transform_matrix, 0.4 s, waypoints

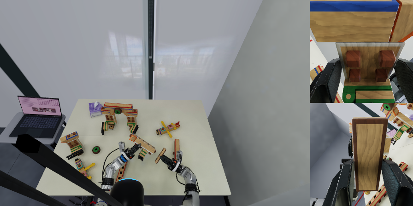R 300 -137 154, 47 82 32, 61 -4 -79, 31. L 363 -12 187, 53 -76 37, -59 -1 81, 63. Camera -62 -68 1000, 68 -4 -73, -3 -100 2
right matrix: 0.640 0.606 0.472 0.300 -0.568 -0.040 0.822 -0.137 0.517 -0.794 0.319 0.154; gripper: 0.031
left matrix: 0.612 -0.588 0.529 0.363 0.648 -0.012 -0.762 -0.012 0.454 0.809 0.373 0.187; gripper: 0.063

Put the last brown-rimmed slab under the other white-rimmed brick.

right matrix: 0.638 0.620 0.457 0.299 -0.563 -0.030 0.826 -0.135 0.526 -0.784 0.330 0.157; gripper: 0.000
left matrix: 0.625 -0.606 0.491 0.356 0.630 0.020 -0.777 -0.021 0.461 0.795 0.395 0.194; gripper: 0.022
